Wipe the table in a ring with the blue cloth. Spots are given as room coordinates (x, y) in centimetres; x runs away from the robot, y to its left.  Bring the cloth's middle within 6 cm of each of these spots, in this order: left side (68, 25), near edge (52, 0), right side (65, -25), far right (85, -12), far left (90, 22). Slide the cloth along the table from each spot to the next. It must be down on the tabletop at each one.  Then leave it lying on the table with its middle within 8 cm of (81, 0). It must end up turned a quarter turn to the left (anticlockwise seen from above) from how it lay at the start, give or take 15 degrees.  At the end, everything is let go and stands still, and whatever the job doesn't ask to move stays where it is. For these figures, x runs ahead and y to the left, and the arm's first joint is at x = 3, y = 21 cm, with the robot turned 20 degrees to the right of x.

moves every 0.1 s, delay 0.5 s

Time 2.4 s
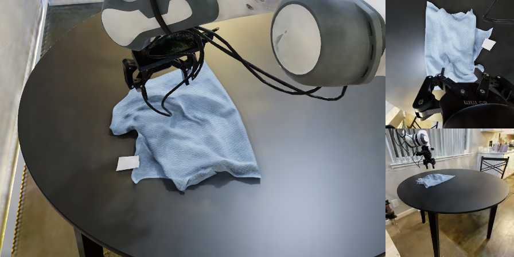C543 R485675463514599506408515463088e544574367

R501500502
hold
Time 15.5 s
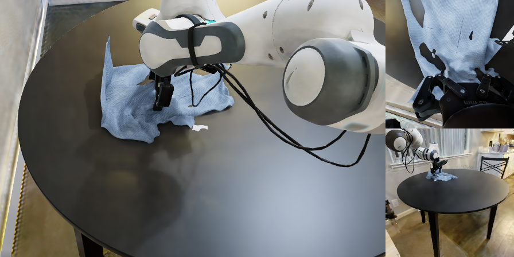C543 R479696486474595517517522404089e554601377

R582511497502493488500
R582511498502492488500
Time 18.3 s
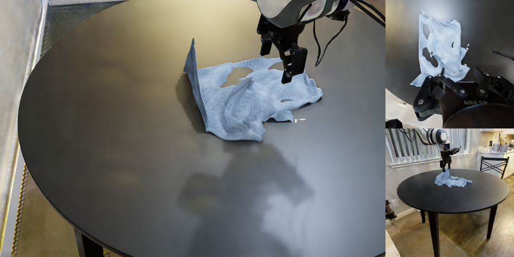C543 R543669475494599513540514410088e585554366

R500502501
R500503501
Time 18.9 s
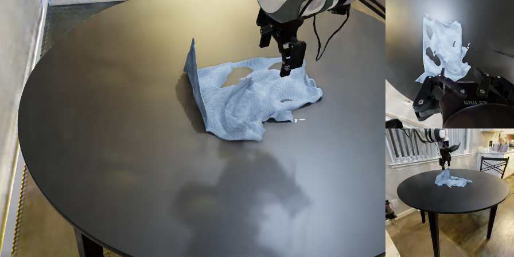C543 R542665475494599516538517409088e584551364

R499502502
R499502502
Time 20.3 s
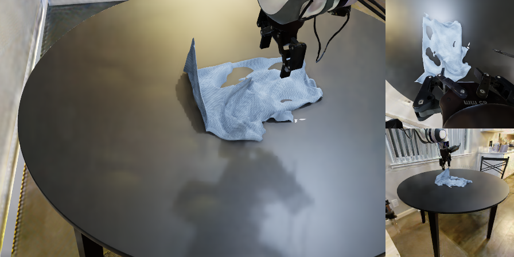C543 R542665476493598516538517409088e584552365

hold
hold
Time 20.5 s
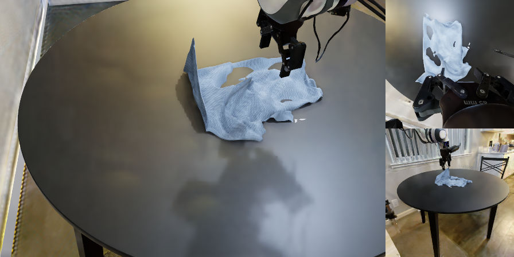C543 R542665476493598516538517409088e585552365

hold
hold
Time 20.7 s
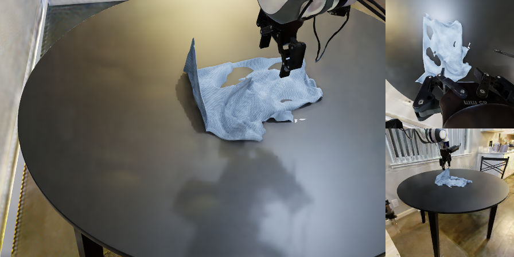C543 R542666476493598516538517409088e585552365

hold
hold
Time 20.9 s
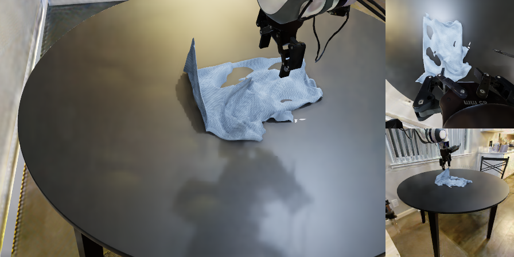C543 R541666476493598516538517409088e584552365

hold
hold
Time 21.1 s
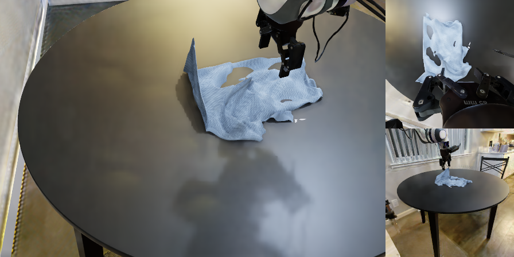C543 R541666476493598516538517409088e584552365

hold
hold
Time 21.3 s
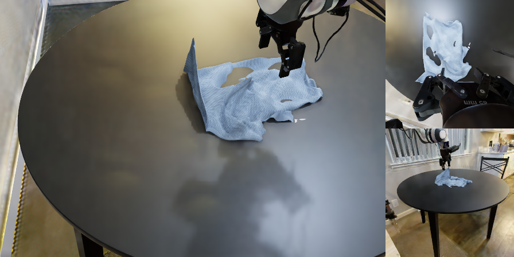C543 R541666476493598516538517409088e584552365

done
